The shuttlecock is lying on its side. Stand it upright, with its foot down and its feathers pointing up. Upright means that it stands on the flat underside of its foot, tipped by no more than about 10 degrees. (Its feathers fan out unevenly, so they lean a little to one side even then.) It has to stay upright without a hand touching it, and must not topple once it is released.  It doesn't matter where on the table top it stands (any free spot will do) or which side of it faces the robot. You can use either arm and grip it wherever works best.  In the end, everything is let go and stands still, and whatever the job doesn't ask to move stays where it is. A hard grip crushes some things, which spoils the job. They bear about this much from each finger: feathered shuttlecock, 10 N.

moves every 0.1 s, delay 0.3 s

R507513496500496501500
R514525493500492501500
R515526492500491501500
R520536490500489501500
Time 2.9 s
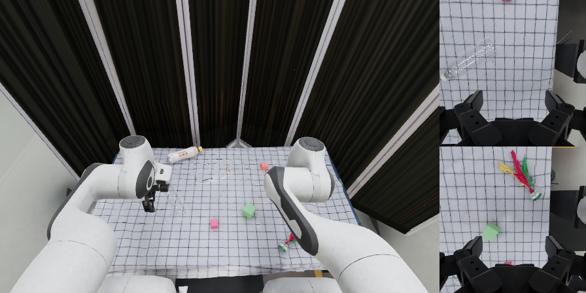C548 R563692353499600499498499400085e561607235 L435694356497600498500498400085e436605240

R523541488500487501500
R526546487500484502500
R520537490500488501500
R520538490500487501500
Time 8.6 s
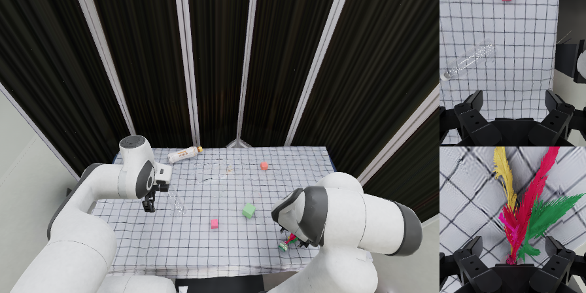C548 R586764341489599491571501429084e566602298 L435694356497600498500498400085e436605240

R501505501499499499467
R502504501499499499475
R503503500499500499487
R503501498
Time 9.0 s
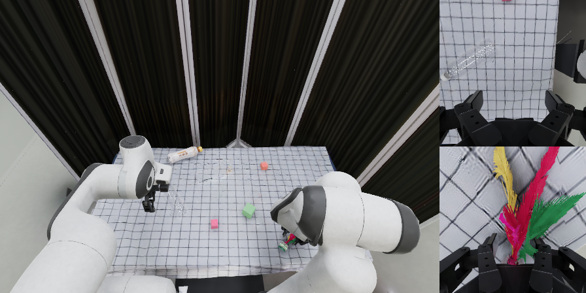C548 R585764341490599491571501430033e565602299 L435694356497600498500498400085e436605240

R502500498
R501499499
R501498499
R501498499
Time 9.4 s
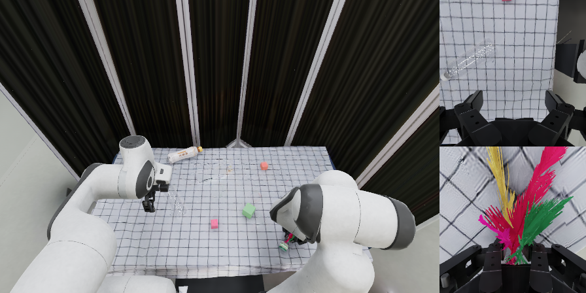C548 R586765342490599490572500430020e565603301 L435694356497600498500498400085e436605240

R501498499
R501498499
R501491499
R501484499
R499469499
R494454500501502503500
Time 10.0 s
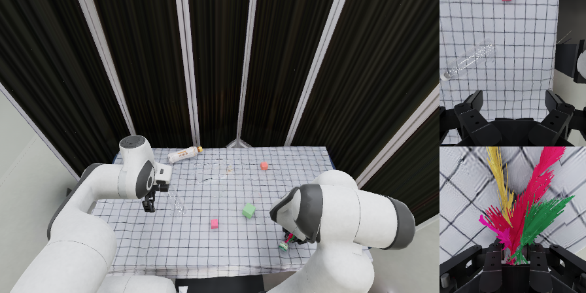C548 R586765341491599489572499431020e566602299 L435694356497600498500498400085e436605240

R489458500502502505500
R487466500504503506500
R488479497504502505500
R489490492502502503500
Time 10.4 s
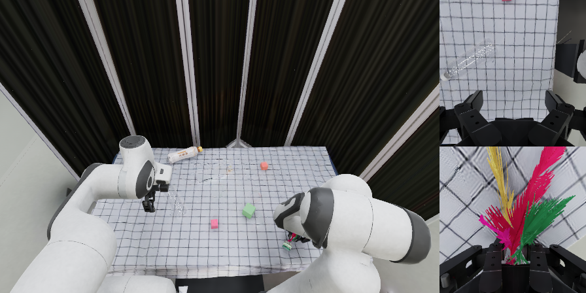C548 R589758342495599486573494432020e568601293 L435694356497600498500498400085e436605240

R489495490
R490497491
R492495494
R494495497
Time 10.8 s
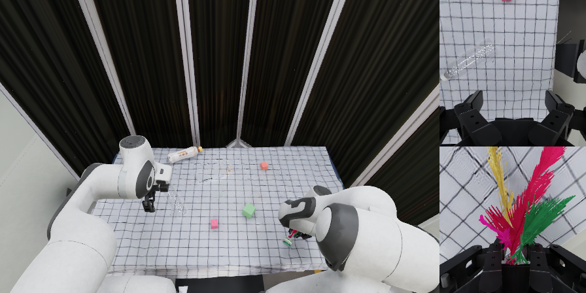C548 R588754343493599489572498431020e571599283 L435694356497600498500498400085e436605240

R496495499
R498497500
hold
hold
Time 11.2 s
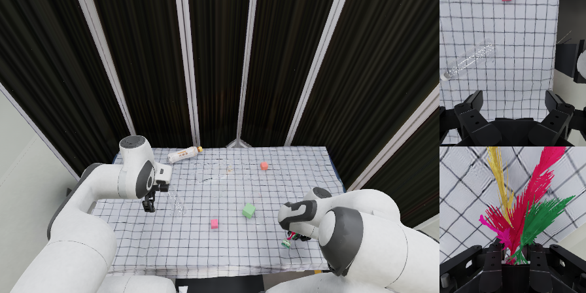C548 R586754341491599490572499430020e572599281 L435694356497600498500498400085e436605240

R502502500
R502502500
R502502500
R502502500
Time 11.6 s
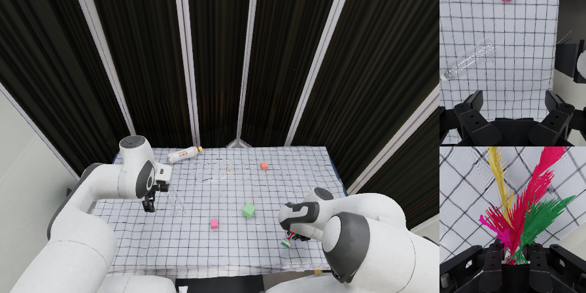C548 R585753341490599491571500430020e572599279 L435694356497600498500498400085e436605240

R502502500
R502502500
R502502500
R502502500
R504501503500503495500
R505500506500507491500
R507499510501512486500
R508497515503515482500
R508497518504517480500
R507497518505517480500
R507497519505517480500
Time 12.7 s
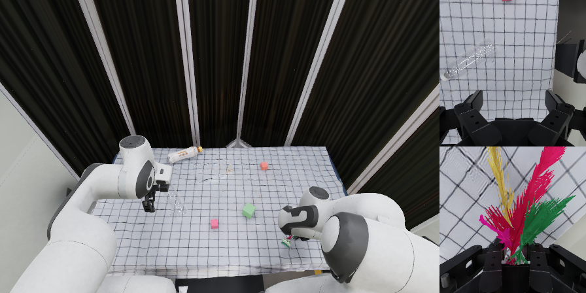C548 R588752342502599490564491423020e571599279 L435694356497600498500498400085e436605240

R508498521505517480500
R509498521504518480500
R510498521503518480500
R510498522502518480500
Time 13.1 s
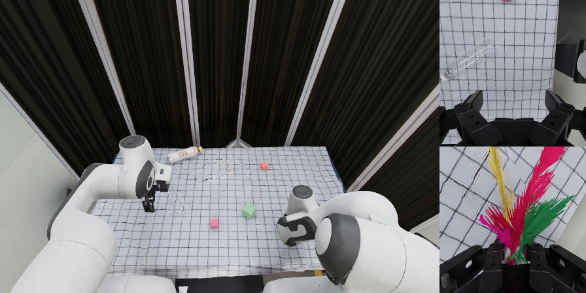C548 R590751345522597493546484413020e569598280 L435694356497600498500498400085e436605240

R510498522502517479500
R509499522502517479500
R506500522502517479500
R504502523502517479500
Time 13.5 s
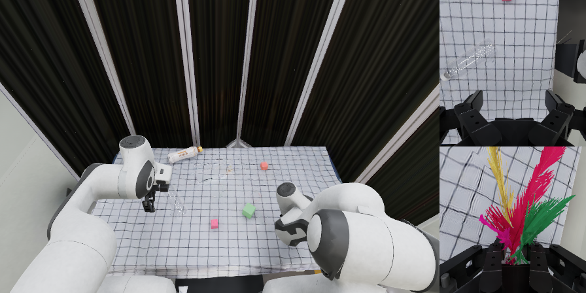C548 R593749349540591491524480405020e566599285 L435694356497600498500498400085e436605240

R502503523502517479500
R502504523502517479500
R502504523502517479500
R502505523502517479500
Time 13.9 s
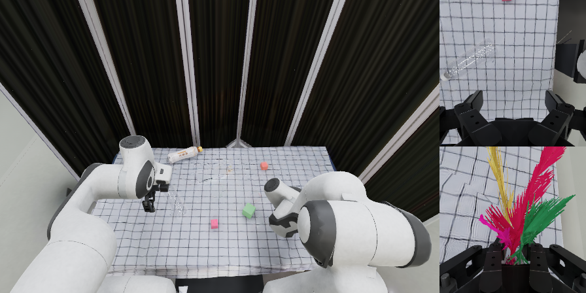C548 R597747353557581484501480402020e564601294 L435694356497600498500498400085e436605240

R501506522502517479500
R499507521501518480500
R498509519501519480500
R496510518501520481500
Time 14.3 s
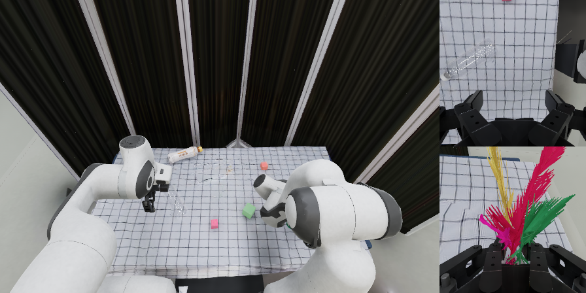C548 R600746357570567476480487403020e561605305 L435694356497600498500498400085e436605240

R494511517501520481500
R493511516501520481500
R493511516501521481500
R493512515501520482500
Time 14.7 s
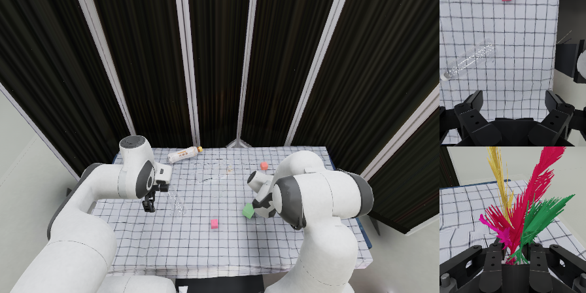C548 R603746362578552466462497408020e557612318 L435694356497600498500498400085e436605240

R493512514501519483500
R492514510500514489500
R490516507500510495500
R488516503500506499500
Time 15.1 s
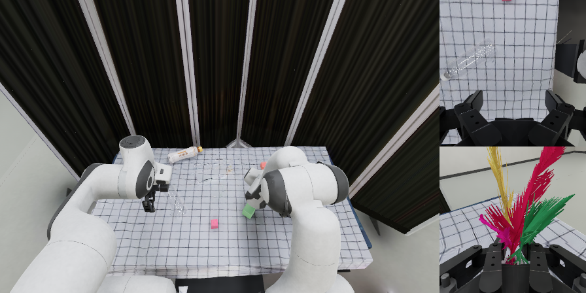C548 R605747365580537453447510416020e554622329 L435694356497600498500498400085e436605240

R487512500499505501500
R486510499499504502500
R486510499499504502500
R486509499499504502500
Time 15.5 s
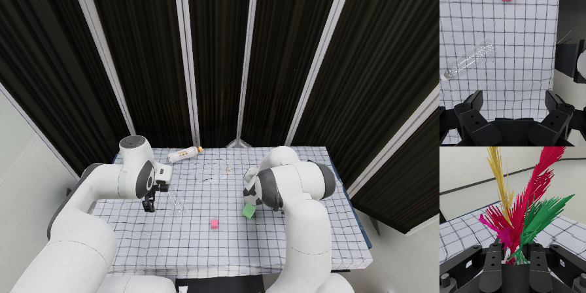C548 R606750367580532450444514419020e552628335 L435694356497600498500498400085e436605240

R486508499500504502500
R486507499500504502500
R486506499500504502500
R486506499499504503500
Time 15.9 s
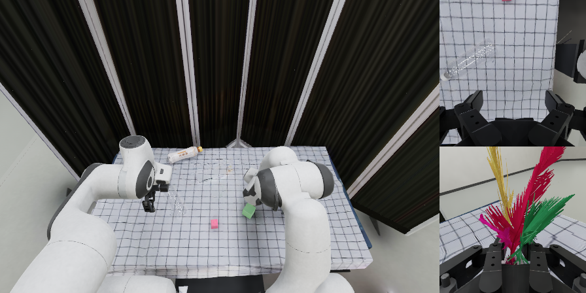C548 R606751367580532450443514419020e552629336 L435694356497600498500498400085e436605240

R486506499499504503500
R488505500499503502500
R492503500
R496502500
